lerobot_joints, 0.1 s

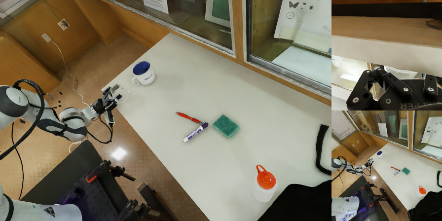R joints 72 85 -4 -77 -91 79 159, 462 413 53, 90 -36 23, 37 93 -1, 75. Camera 386 -393 700, 17 60 -78, 70 -63 -33
{"j1.pos": 71.9, "j2.pos": 85.1, "j3.pos": -3.6, "j4.pos": -76.5, "j5.pos": -90.6, "j6.pos": 79.1, "j7.pos": 159.0, "grip.pos": 85}

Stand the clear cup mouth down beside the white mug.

{"j1.pos": 71.8, "j2.pos": 84.7, "j3.pos": -3.5, "j4.pos": -77.0, "j5.pos": -90.6, "j6.pos": 79.5, "j7.pos": 159.1, "grip.pos": 100}
